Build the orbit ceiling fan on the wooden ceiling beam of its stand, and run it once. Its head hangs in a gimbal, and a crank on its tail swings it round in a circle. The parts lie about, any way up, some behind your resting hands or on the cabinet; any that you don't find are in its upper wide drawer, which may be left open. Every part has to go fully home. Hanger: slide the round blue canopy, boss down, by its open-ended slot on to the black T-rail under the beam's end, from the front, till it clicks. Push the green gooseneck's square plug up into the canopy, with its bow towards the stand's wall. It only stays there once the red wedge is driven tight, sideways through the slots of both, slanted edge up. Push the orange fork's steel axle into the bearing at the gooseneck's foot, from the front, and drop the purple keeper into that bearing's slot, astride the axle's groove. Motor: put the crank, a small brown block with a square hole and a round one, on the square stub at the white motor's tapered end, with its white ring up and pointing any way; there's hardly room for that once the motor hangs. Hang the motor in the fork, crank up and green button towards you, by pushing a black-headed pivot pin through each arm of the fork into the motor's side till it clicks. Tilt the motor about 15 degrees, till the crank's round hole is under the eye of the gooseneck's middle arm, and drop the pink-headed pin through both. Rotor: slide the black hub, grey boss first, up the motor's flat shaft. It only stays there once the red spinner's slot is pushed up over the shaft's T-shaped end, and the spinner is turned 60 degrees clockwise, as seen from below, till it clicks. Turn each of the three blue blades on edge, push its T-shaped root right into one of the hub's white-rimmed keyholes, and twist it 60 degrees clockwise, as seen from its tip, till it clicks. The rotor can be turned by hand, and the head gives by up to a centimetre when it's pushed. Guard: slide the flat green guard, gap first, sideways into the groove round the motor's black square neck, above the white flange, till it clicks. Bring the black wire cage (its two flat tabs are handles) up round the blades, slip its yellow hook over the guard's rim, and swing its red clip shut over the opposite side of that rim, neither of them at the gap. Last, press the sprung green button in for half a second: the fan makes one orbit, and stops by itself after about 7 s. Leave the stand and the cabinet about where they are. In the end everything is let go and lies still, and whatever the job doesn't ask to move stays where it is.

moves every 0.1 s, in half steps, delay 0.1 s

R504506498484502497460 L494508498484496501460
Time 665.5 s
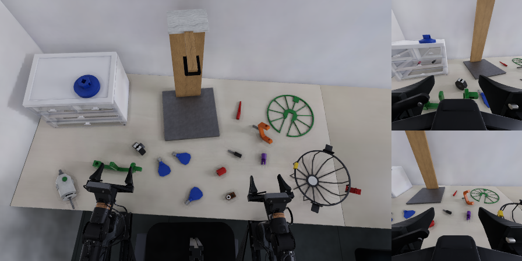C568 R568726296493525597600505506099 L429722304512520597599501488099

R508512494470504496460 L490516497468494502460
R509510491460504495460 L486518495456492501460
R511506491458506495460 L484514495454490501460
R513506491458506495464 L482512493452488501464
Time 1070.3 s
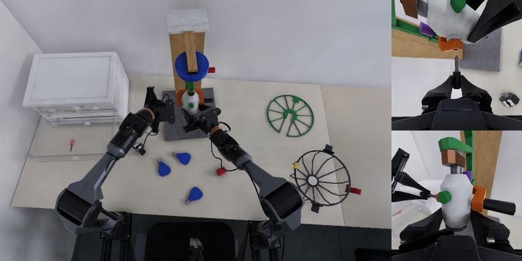C568 R496708359442519579582517555058 L469703360520570569507569428016

R506516498492502497500
R510520499490504495500
R512524499488504493500
R510522497488502493500
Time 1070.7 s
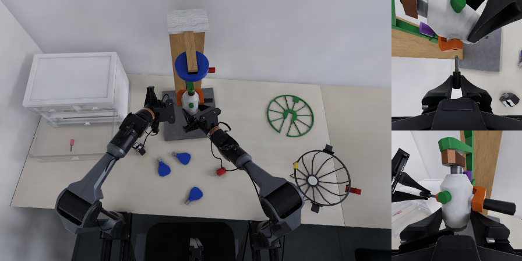C568 R496708359442519579582517555058 L469703360520570569507569428016

R510522499490502495500
R510522499490504495500
R510522499490504495500
R510522499490502495500
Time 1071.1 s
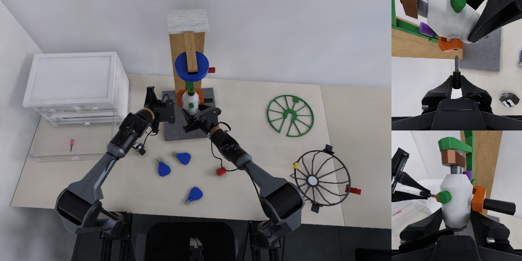C568 R496708359442520579582517555058 L469703360520570569507569428016

R510522499490502495500
R510522499490504497500
R512522499490504495500
R510522499490502495500
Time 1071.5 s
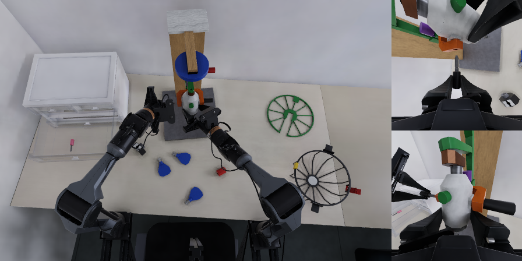C568 R496708359442520579582517555058 L469703360520570569507569428016

R510522499490502495500
R510522499490504497500
R510522499490504495500
R510522499490504495500
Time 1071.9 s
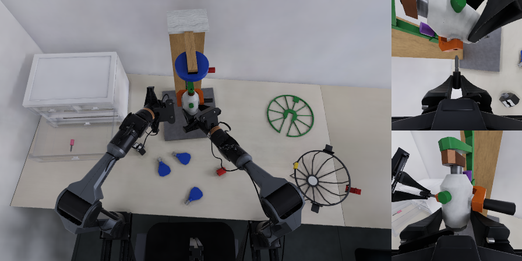C568 R496708359442520579582516555058 L469703360520570569507569428016

R512528499488504495500
R514534499486504493500
R514534499486504493500
R514534499486504493500
R514534499486504493500
R514534499486504495500
R514534499486504495500
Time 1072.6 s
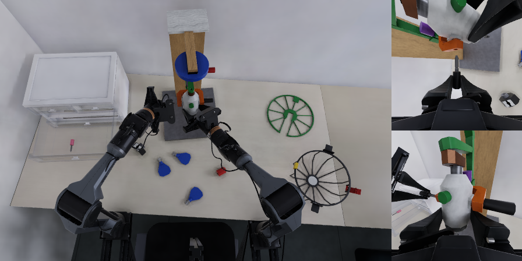C568 R496708359443520579582516555058 L469703360520570569507569428016

R514534499486504495500
R514534499486504495500
R514534499486504495500
R512532499488504495500
R510530499488502495500
R508530500490502495500
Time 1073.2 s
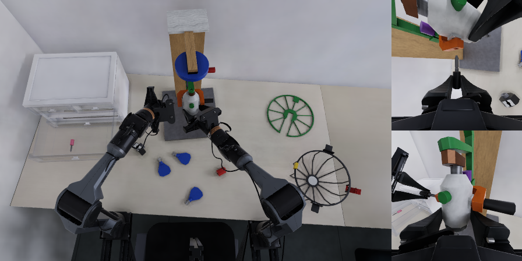C568 R497708359443522579582517555058 L469703360520570569507569428016

R508530501490502495500
R508530501492502495500
R508530501492502495500
R508530501492502495500
R508530501492502495500
R508530501492502495500
R508530501492502495500
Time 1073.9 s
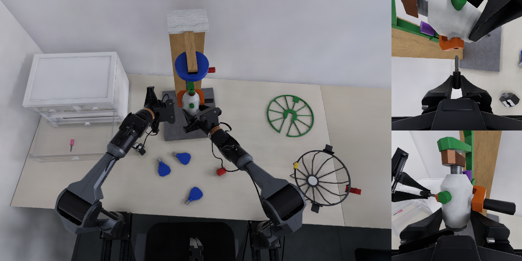C568 R497708359443522579582518555058 L469703360520570569507569428016

R508530501492502495500
R506528502492502495500
R502518504498502500500
R496510504502500504500
R496510504
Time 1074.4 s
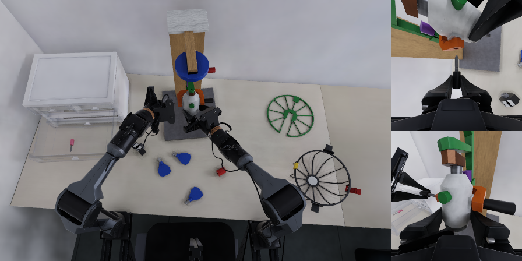C568 R497708359442522579582518555058 L469703360520570569507569428016

R498510504
R500510502
R500512502
R500510502
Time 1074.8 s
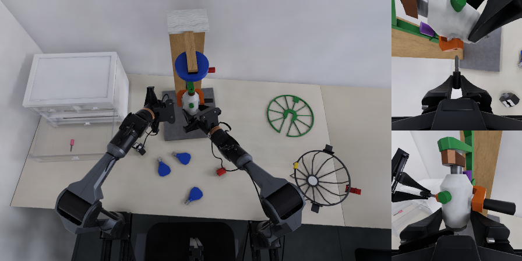C568 R496708359442521579581518555058 L469703360520570569507569428016

R500510502
R500510502
R502510502
R502512502
R500510502
R500510502
R502512502
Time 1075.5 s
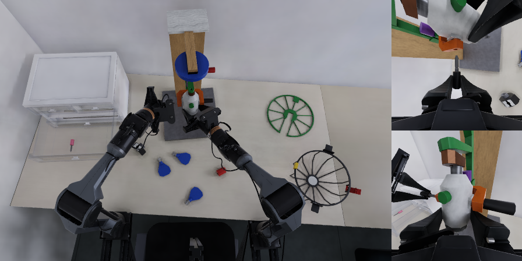C568 R496708359442520579581518555058 L469703360520570569507569428016

R502510502
R502510502
R502510502
R502510502
R502510502
R502510502
R502510502
R502510500
R502508500
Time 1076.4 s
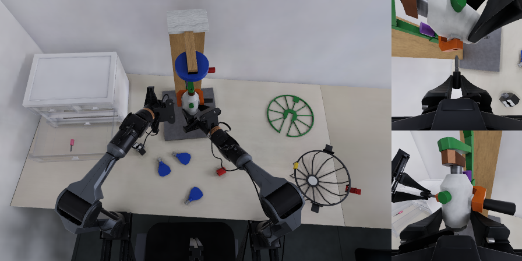C568 R496708359442519579581518555058 L469703360520570569507569428016

R502508500
R502508500
R502508500
R502510500
R502508500
R502508500
R502508500
R502508500
R502508500
R502508500
R502508500
R502508500
R502508500
R502508500
R502508500
R500508500
R502506500
R500506500
R500506500
R500506500
R500506500
R500506500
R500506500
R500506500
R500506500
R500506500
R500506500
R500506500
R500504500
R500504500
R500506500
R500504500
R500504500
R500504500
R500504500
R500504500
R500504500
R500504500
R500500500 L504498502502504496500
R500496500 L510494501501508492500
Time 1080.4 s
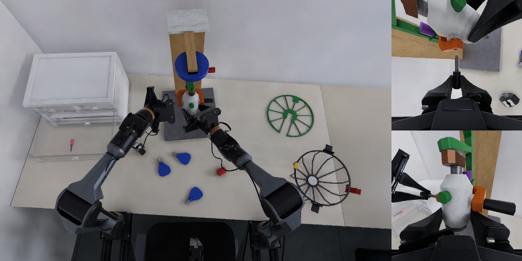C568 R496708359442519579581518555058 L469703360521569569507569428016

R500494500 L514494501503510490500
R502494500 L510496499501508492500
R500496500 L506500498
R500496500 L500504496
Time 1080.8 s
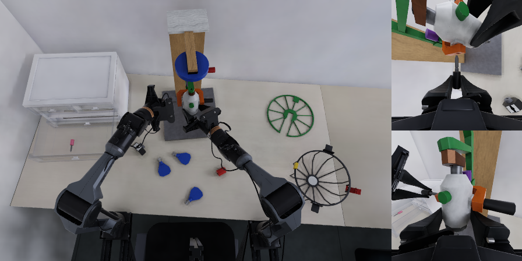C568 R496708359442520579581518555058 L471701361527567569508570429016

R502496500 L498506494
R500496498 L498506494
R500496500 L498506496
R502494500 L500506496
R500496498 L500506496
R500496500 L500506496
R502496500 L500506496
R500496498 L500506496
R500496500 L500506496
R502496500 L498504496
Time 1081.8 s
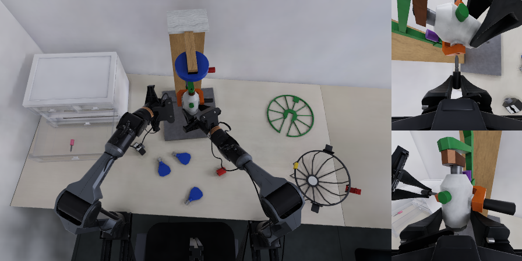C568 R496708359442520579581518555058 L471702360527567569508570429016

R500496498
R500496500
R502496500
R500496498 L506502500
R500496500 L514500499
R502496500 L518500501
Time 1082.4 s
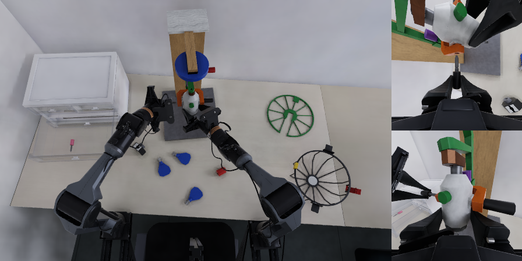C568 R496708359442520579581518555058 L471702360527567569508569429016

R500496498 L518500501
R500496498 L520500505502502498500
R500496500 L522502507502502496500
R500496498 L526502506502502494500
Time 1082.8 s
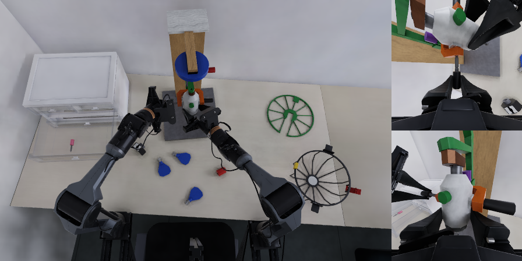C568 R496708359442520579581518555058 L472702360527567569508570429016

R502496500 L524500504
R500496500 L518500503
R500494498 L514500503
R502494500 L514500503
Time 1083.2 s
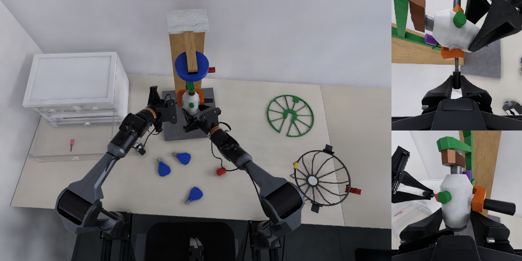C568 R496709359442520579581518555058 L474702360528566569508570429016

R500494500 L514500503
R500494500 L514500501
R502494500 L514500501
R500494500 L512500501
R500494500 L510500501
R500494500 L508500501
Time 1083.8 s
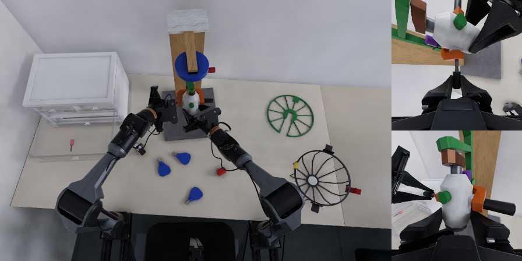C568 R496709359442520579582519555058 L475702360529566569509570429016

R500494498 L508500501
R500494498 L508500501
R500494500 L508500501
R500494498 L508500501
R500494498 L508500501
R500494500 L506498502
R500494500
R500494498
R500494498
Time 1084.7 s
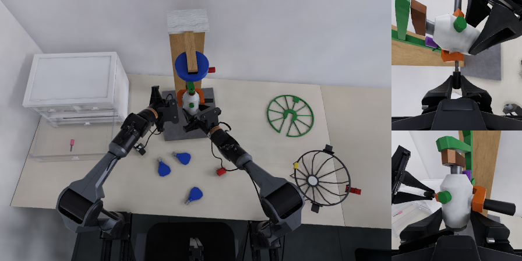C568 R496709359442520579582519555058 L475702360529566569509570429016

R500494498 L510498501
R500494498 L520498501
R498494498 L518498501
R498494498 L520496499
R496494496 L524496499
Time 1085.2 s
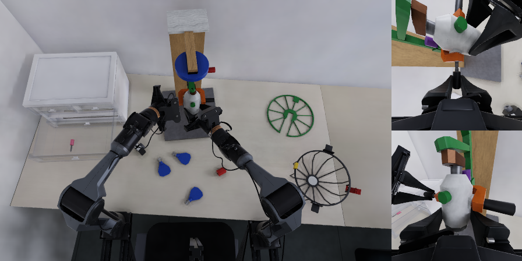C568 R498709360443520580582519554058 L477702361529566569510570429016

R494494496 L526496498
R494494496 L526496498502504498500
R494494494 L528496498
R492494495 L532496498
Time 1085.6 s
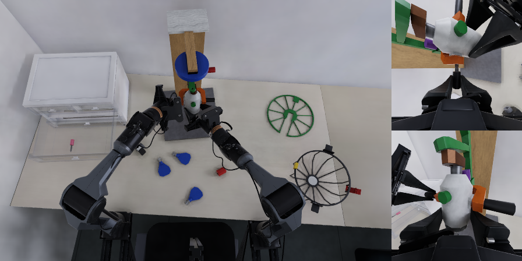C568 R498709360443521580582519553058 L478702361528567569510570429016

R490496493 L532496496
R490494493 L528496496
R490494493 L528496496504504498500
R490494493 L528496496504506496500
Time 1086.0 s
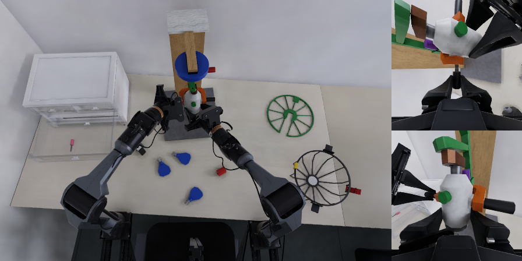C568 R498709361444521580583519553058 L479702361527567569510570429016

R490494493 L528496496504506496500
R490494493 L526496496504506496500
R490494493 L526496496504506496500
R490494493 L528496496502506496500
R490494493 L528496496502506496500
R490494493 L526496496504506496500
R490494495 L526496496504506496500
R490494495 L528496496504506496500
R490494495 L528496496504506496500
R490494495 L528496496504506496500
R490498495 L528492496504506496500
R490500495 L526488494504506496500
R492500495 L526486494502506496500
R492498495 L526482494502506496500
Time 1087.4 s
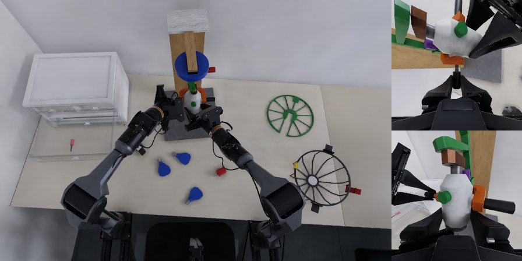C568 R498709360444521580583519553058 L479702361527567569509570429016

R492500495 L526482494504506496500
R492500495 L526484494504506496500
R492500495 L526484494504506496500
R492500495 L526484494504506496500
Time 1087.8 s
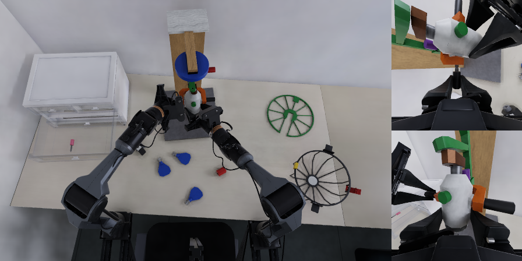C568 R498709360444521580582519553058 L479702361526568569509569428016

R492500495 L526484494506506494500
R492498495 L526484494506506494500
R492500495 L526484494506506494500
R492500495 L526484494506506494500
R492498495 L526484494506506494500
R492500495 L526484494506506494500
R492500495 L526484494506506494500
R492500495 L526484494506506494500
R492500495 L526484494506506494500
R492502495 L526484494506506494500
R492504495 L526484494506506494500
R492508495 L526484494506506494500
R492510497 L524484495506506494500
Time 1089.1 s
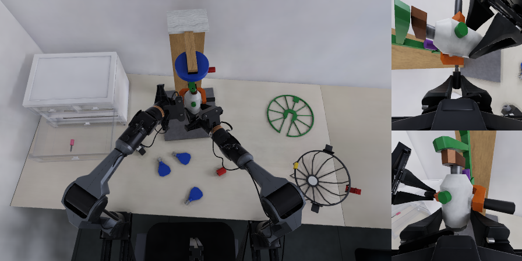C568 R498709360444521580582519553058 L479702361526568569509569428016

R492510497 L524484497506506494500
R492510497 L524484497506506494500
R492510497 L524484495506506494500
R492510497 L524484495506506494500
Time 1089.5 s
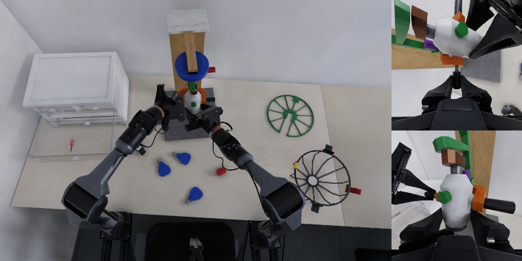C568 R498709360443520580582519553058 L479702361526568569509569428016

R492510497 L524484497506506494500
R492510497 L524484497506506494500
R492508497 L524484495506506494500
R492508495 L524484495506506494500
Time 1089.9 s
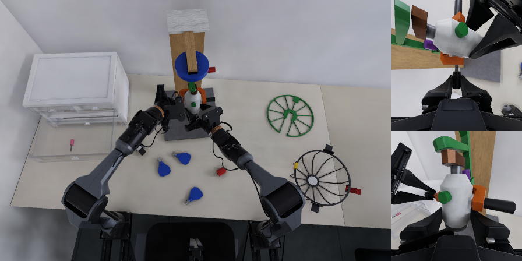C568 R498709360443519580582519554058 L479702361526568569509569428016

R494508496 L524484497506506494500
R492510495 L524484497506506494500
R492508495 L524484495506506494500
R492508495 L524484495506506494500
R492510497 L524484497506506494500
R494510496500498494500 L526484496506506494500
R494510496501498492500 L524484495506506494500
R494510494501498490500 L524484495506506494500
R492510493501498488500 L526484494506506494500
R494510494499498486500 L526484496506506494500
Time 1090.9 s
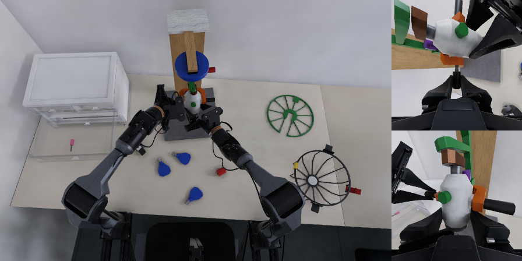C568 R498709360444519580583517554058 L479702361526568569509569428016

R496510494499498484500 L524484497506506494500
R496510494497498486500 L524484497506506494500
R498508496497498490500 L522484497506504494500
R506508502498500494500 L514482501506502496500
